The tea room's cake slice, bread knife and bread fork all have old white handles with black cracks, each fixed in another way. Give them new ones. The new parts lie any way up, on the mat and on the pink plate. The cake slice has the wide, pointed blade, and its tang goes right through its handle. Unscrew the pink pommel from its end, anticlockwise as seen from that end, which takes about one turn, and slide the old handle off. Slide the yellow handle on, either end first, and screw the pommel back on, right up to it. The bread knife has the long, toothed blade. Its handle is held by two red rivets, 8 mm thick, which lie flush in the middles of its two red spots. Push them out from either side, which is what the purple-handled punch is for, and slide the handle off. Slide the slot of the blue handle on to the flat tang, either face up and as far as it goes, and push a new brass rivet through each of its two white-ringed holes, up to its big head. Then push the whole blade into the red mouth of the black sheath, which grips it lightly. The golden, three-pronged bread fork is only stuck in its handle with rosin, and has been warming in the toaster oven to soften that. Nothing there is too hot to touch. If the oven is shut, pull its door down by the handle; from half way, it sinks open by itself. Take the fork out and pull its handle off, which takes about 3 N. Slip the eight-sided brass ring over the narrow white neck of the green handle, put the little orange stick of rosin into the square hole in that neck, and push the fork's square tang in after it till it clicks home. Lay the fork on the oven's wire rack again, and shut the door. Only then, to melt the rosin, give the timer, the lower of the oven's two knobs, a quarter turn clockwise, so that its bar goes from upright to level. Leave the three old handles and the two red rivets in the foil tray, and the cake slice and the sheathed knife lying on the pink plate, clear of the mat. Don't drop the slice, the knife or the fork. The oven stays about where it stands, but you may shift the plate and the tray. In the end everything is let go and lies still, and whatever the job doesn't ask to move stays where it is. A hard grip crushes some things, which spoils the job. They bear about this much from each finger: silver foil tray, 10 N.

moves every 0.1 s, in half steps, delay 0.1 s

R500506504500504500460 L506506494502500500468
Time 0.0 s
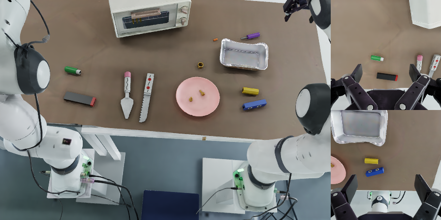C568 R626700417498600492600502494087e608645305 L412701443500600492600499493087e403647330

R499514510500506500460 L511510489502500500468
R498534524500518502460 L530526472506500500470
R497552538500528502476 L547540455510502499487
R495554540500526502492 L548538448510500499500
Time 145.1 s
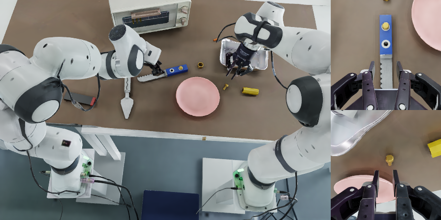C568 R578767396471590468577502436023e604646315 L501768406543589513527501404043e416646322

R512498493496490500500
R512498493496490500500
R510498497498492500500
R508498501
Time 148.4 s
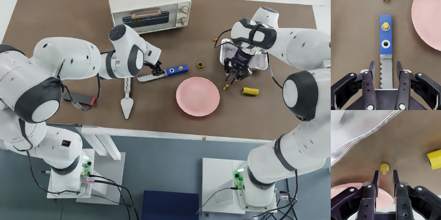C568 R579775393474589463580498441023e603648319 L501768406543589513527501404043e416646322

R489522491504504502500
R487522491504504504500
R487524491504504504500
R487520493504504504500
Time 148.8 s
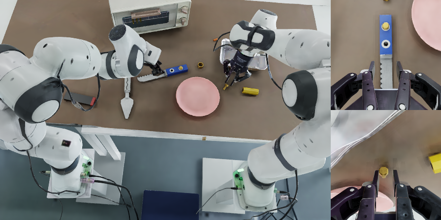C568 R579777393475590463580498441023e603648320 L501768406543589513527501404043e416646322

R487518493504504504500
R488516495504506504500
R488514495504506504500
R488510495504504504500
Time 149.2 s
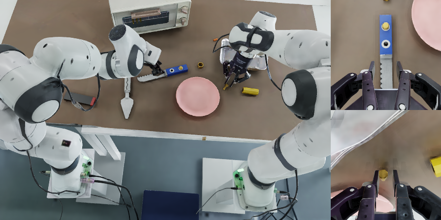C568 R579779392475590464580498440023e603648321 L501768406543589513527501404043e416646322

R488510495502504504500
R488510495502504504500
R488510495502504504500
R490508495
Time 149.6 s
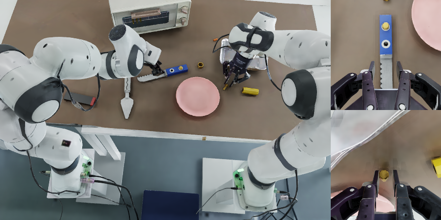C568 R578779392474590464580499440023e603648321 L501768406543589513527501404043e416646322

R494504496
R496500498
hold
R500496500
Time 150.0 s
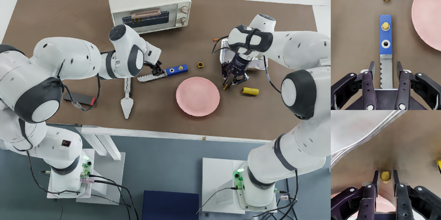C568 R577781392473590465579500439023e603648321 L501768406543589513527501404043e416646322

R502496500
R502496500
R502496500
R502496500
R502496500
R500496500
R500496500
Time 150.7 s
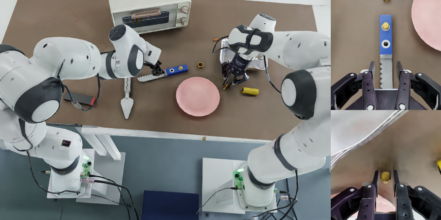C568 R577781392473590465579500439023e603648321 L501768406543589513527501404043e416646322

R500496500
R500496500500500500476
R500496500500500500476
R500496500500500500477
R500496500500500500485
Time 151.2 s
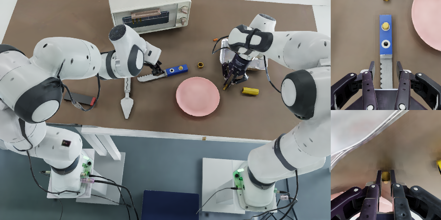C568 R577780392473590465579500439015e603648321 L501768406543589513527501404043e416646322

R500496498500500500485
R500498498500500500485
hold
hold
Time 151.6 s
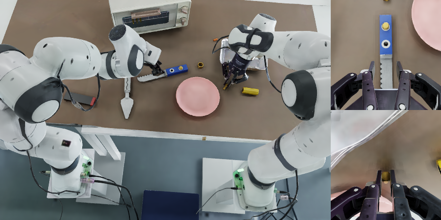C568 R577780392473590465579501439015e603648320 L501768406543589513527501404043e416646321

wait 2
R500494496 L494498500
R500488496 L488496501
R500470498 L468488500
R498452496502498502490 L450480500
R492438501504494506490 L432474497
R486430503509488509490 L421470494
R476434506515480515490 L433472491
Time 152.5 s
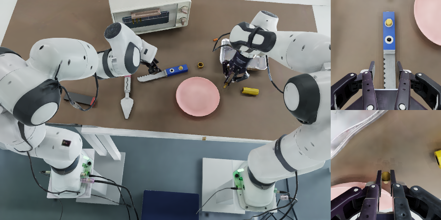C568 R576773392472590467581504441015e604647315 L495766407543589513527501404043e415646318

R467440508520476521490 L449478488
R459450511524470522490 L469486486
R456458507526468524490 L481494487
R456466507530466524490 L487500491
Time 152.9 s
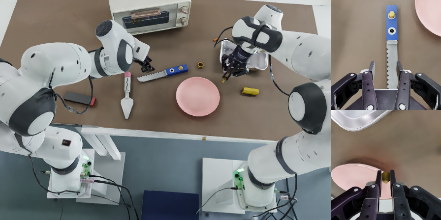C568 R570764394465590472587519454015e604645309 L490763407543589514527502404043e413645313

R455470509532466524490 L489500493
R453478511534468522490 L490500495
R451482512536468522490 L492500495
R449488514537468519490 L494498496
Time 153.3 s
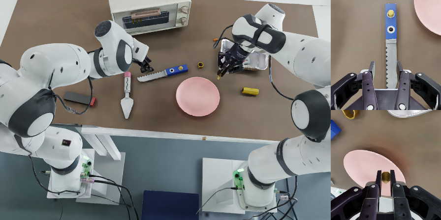C568 R563760396458588480589537474015e605644305 L489763406543589513527501404043e413645312

R447494514537468519490 L496498496
R445498514537468517490
R443498514537468515490
R443500516539468515490
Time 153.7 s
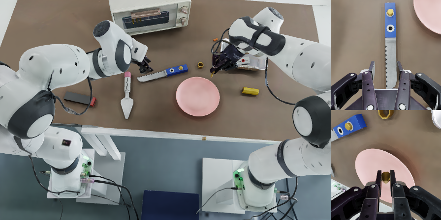C568 R555758398451586488587549497015e605644302 L488763406543589513527501404043e413645311

R443498516541468513490
R445498516541468513490
R445498514541470511490
R445496514543470511490
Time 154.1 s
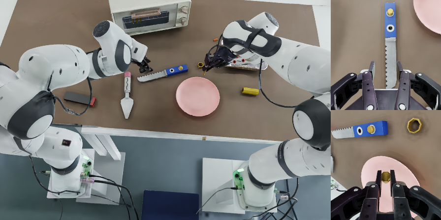C568 R546758401445583496581555522015e604644302 L488763406543589513527501404043e413645311

R445496514543470511490
R445496514543470509490
R445496514543472507490
R443498516545472507490
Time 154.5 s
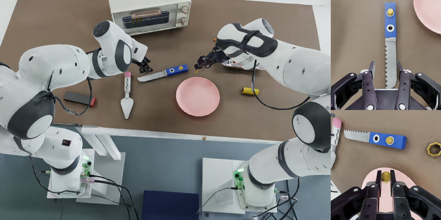C568 R537757403439579505572552546015e603644302 L488763406543589513527501404043e413645311

R443500516544472505490
R443502518544472505490
R443506520544474503490
R443516522546474501490
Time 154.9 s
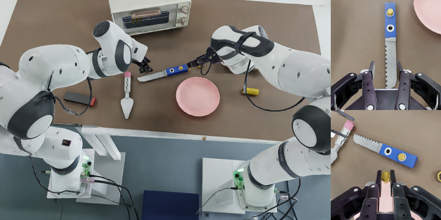C568 R529755404434574514561542567015e602644302 L488763406543589513527501404043e413645311

R444526524546474499490
R442538524544476497490
R442544526544476497490
R440546532544478495490
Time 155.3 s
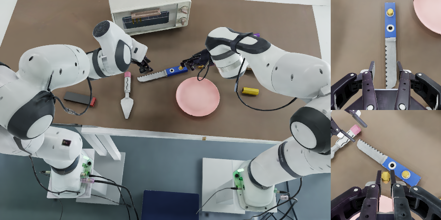C568 R522756405430568523551525582015e600645303 L488763406543589513527501404043e413645311

R440546536542478495490
R452538536528486494490
R458540533522490494490
R464540531518492497490
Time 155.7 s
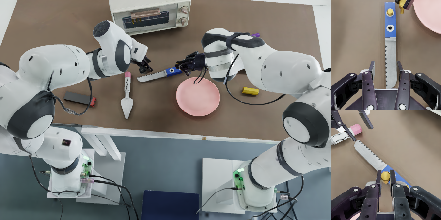C568 R517760407428564528543509590015e596645308 L488763406543589513527501404043e413645311

R466540529516492497490
R472540524512494495490
R474538524506496498490
R476538522
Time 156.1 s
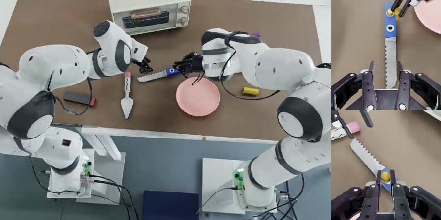C568 R515763408428562531540502591015e594646311 L488763406543589513527501404043e413645311

R475536520502500498490
R477532520
R477530518
R479528518
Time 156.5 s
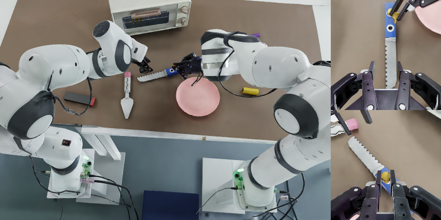C568 R514766408428562531540501592015e593647313 L488763406543589513527501404043e413645311

R479524518
R481522517
R481520517
R481518517
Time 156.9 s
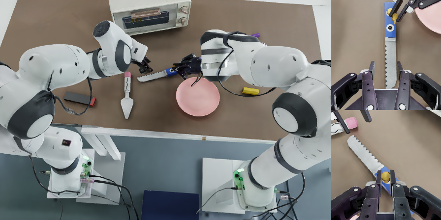C568 R514767408428562531540501592015e592648314 L488763406543589513527501404043e413645311

R481518517
R481518517
R483518515
R491516513
R497510510
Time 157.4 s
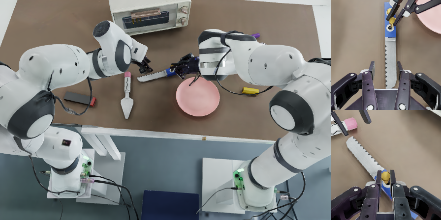C568 R511768410428562531540501592015e591648316 L488763406543589513527501404043e413645311

R502502506
R504496502
R506492500
R506492498
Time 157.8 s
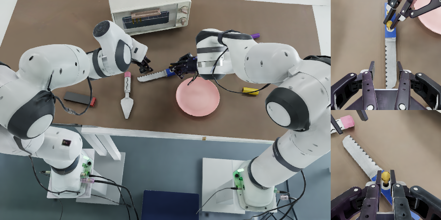C568 R511770411428563531540501592015e590649318 L488763406543589513527501404043e413645311

R504492496
R504492496
R502492494
R502492494
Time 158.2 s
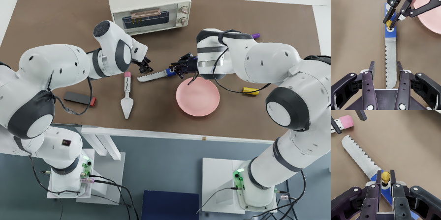C568 R511769411428562531540501591015e590649318 L488763406543589513527501404043e413645311

R502492494
R504492496
R504494496
R504496494
R504500494
R504502494
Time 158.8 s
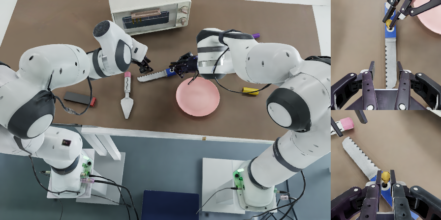C568 R511769411428562531540500591015e590649318 L488763406543589513527501404043e413645311

R502502496
hold
hold
hold
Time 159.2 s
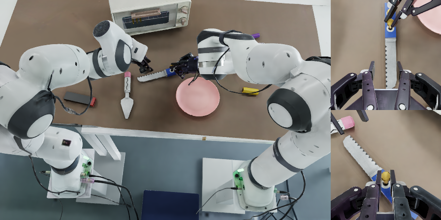C568 R512769410428562531540500591015e590649317 L488763406543589513527501404043e413645311

hold
R500504498500498502490
R502506498502498504490
R502506498
R502506500
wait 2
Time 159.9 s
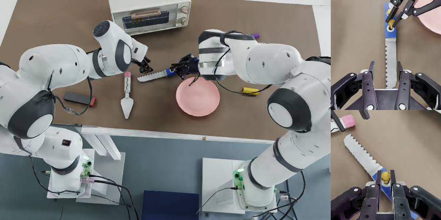C568 R512770410428562531540500592015e591649317 L488763406543589513527501404043e413645311

hold
hold
hold
hold
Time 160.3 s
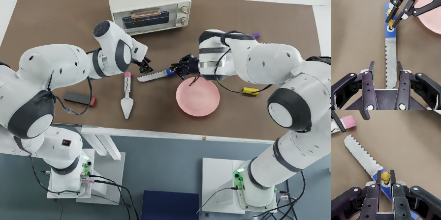C568 R512769410427561531540500592015e591649318 L488763406543589513527501404043e413645311

hold
hold
hold
hold
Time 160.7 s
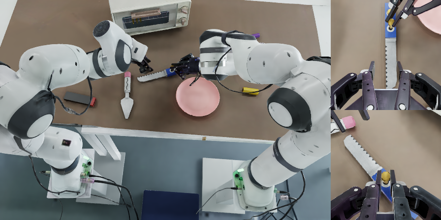C568 R512769410427561532540500592015e591649318 L488763406543589513527501404043e413645311

hold
R498504500
R498504500
R498506500
R498508500
R496512500
R496516500
R496520500
R498522500
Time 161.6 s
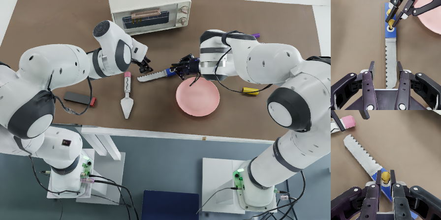C568 R512770410427560532540500592015e590649318 L488763406543589513527501404043e413645311

R498522502
R498524502
R498522504
R498518504
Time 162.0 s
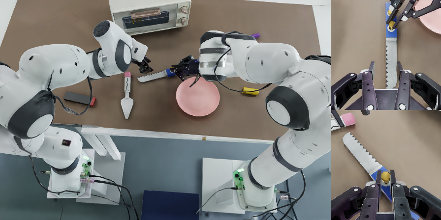C568 R512772409427560532540500592015e590649319 L488763406543589513527501404043e413645311

R496512504
R496508506
R496506506
R496506506
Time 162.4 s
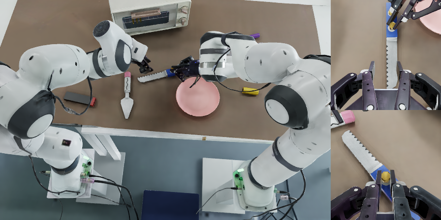C568 R513773409427561531540500592015e590650320 L488763406543589513527501404043e413645311

R496506506
R496504506
R496504506
R496500506
R496500504
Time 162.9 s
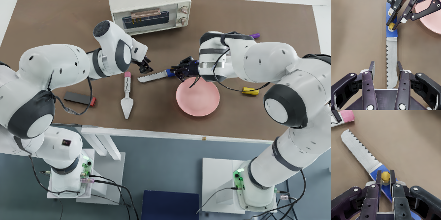C568 R512774410427561531539500592015e589650321 L488763406543589513527501404043e413645311

R498498504
hold
hold
hold
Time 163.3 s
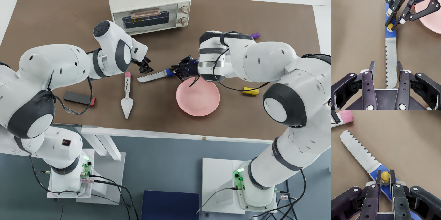C568 R512774410427561531539500592015e589650321 L488763406543589513527501404043e413645311

hold
R500498498500500500514
R500498498500500500512
R500498498500500500512
R502500498
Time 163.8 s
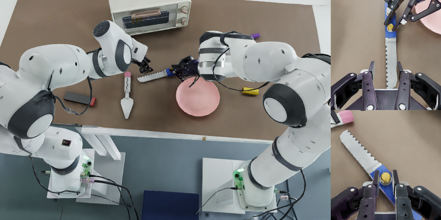C568 R512774410427561531539500592028e589650321 L488763406543589513527501404043e413645311

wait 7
R502498498
R502496498
R502486498
R502476496
R500468496
R500458496
R502458496
R502462494
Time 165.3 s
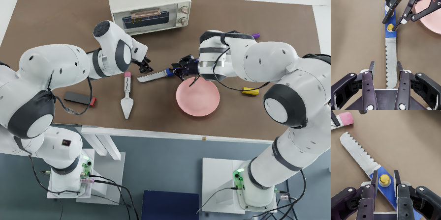C568 R512772411427560532540500592027e589650320 L488763406543589513527501404043e413645311

R503470492
R503478490
R503482488
R501484484
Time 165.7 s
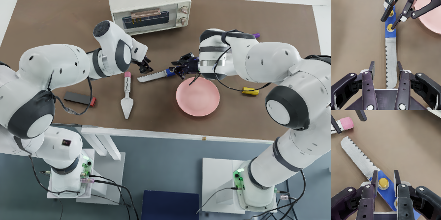C568 R512770411426560532540499592027e590649319 L488763406543589513527501404043e413645311

R496486478
R492488473
R492494471
R492500471
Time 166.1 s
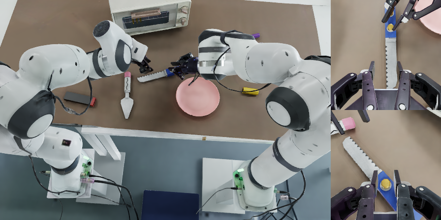C568 R510770410427560531539499592027e590649318 L488763406543589513527501404043e413645311

R496504474
R499508480
R501506486
R501508490
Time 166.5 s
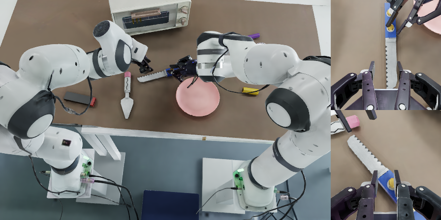C568 R510771407427561531539501592027e590649318 L488763406543589513527501404043e413645311

R500510494
R500512494
R498516496
R498514496
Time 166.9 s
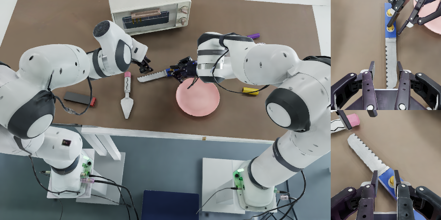C568 R510772407427561531539500592027e590649318 L488763406543589513527501404043e413645311

R498514496
R498514496
R498514496
R498514496
R498514496
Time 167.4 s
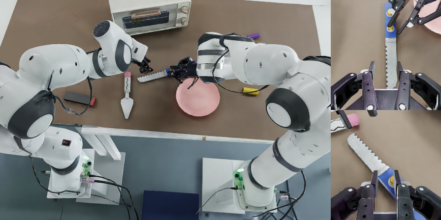C568 R510772407427561532540500592027e589649318 L488763406543589513527501404043e413645311

R496514496
R496510498
R496508500
R498508500
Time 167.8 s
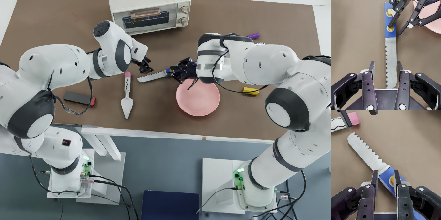C568 R510772407427561532540500592027e589649318 L488763406543589513527501404043e413645311

R498508500
R498508500
R498508500
R498508500
R498508500
R498508500
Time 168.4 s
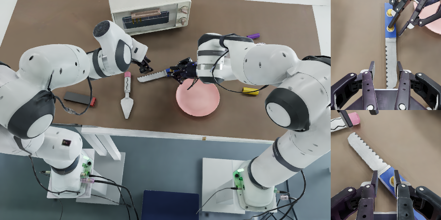C568 R510773406427561532540500592027e589649318 L488763406543589513527501404043e413645311

R498508500
R498508500
R502504500 L500500500482464495500
R506498498 L500500500463428491500
R518480493498500498529 L500498500449398486500
R527464488498500498529 L502498500445386484500
R539450485499496492528 L502496500441382482500
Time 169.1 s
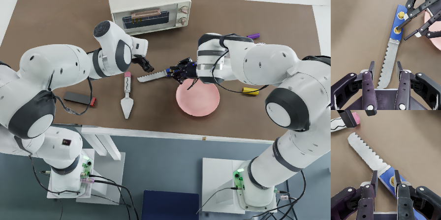C568 R510773406427561531539500592041e590649318 L488763406543590513563481424043e413645311

R549436486499494488514 L502496502441380482500
R548432493502490478500 L502494502441380482500
R540432495504486472500 L504492502440378480500
R530442500506482466500 L506490502440378480500
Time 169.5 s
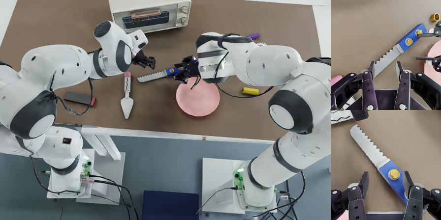C568 R514771406431568525532498595056e591648316 L488764406542590513590461482043e414645311

R524454504505478462500 L506490502438378478500
R521464509505476460500 L498490496455410483521
R519466515505476460500 L489490491469444486521
R516466521505476464500 L462490479475466488520
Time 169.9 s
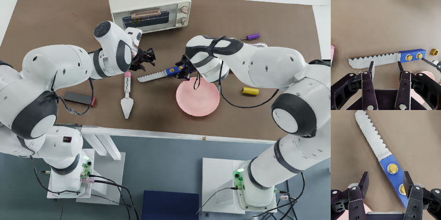C568 R516770405445582515515493599056e592648314 L488764407543590513582456536058e414645311

R514466525504476466500 L437490464475472488506
R512466523502482476500 L435488465479478491500
R512470525500484478500 L423484459479478491500
R512476529500482478500 L420480452479476489500
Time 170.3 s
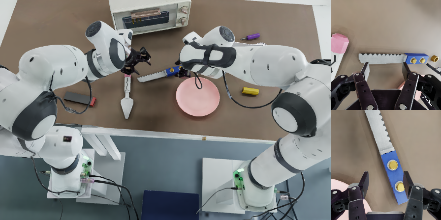C568 R517769406457590508501491600056e592648315 L480766404545589508576457549064e413645308

R510478529498482476500 L416480450477474488500
R508480533498482476500 L410482446477474488500
R507480536498482474500 L408482444477474488500
R509480535498482476500 L414480446477474488500
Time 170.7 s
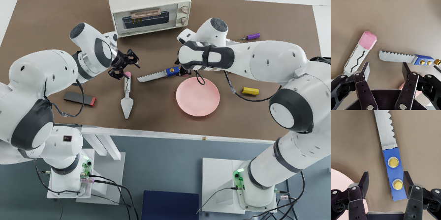C568 R518770407467594501487494599056e591649318 L467766399548587503568460561064e412645301

R509478535498482476500 L414480446475472488500
R509478535498484478500 L416480446475472488500
R508476533498486478500 L418480448475474490500
R508476531501490482500 L416482446473474490500
